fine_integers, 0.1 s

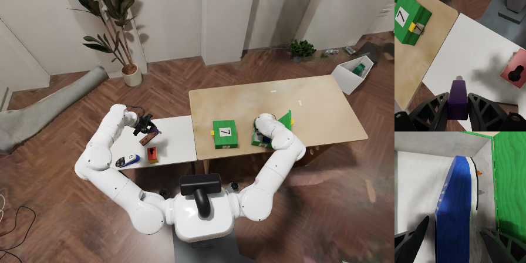R 490 -490 48, 16 -33 -93, -31 -91 27, 65. L 501 240 234, 13 -43 -89, -56 72 -42, 20. Camera -127 11 1316, 48 -2 -88, -8 -100 -2
49026,-49026,4760,27843,-4020,2976,6494,50135,24045,23384,9366,-29013,7198,1993

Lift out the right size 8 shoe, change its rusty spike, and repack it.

49346,-49224,3970,27842,-4012,3018,6418,50133,24032,23362,9365,-29009,7196,0
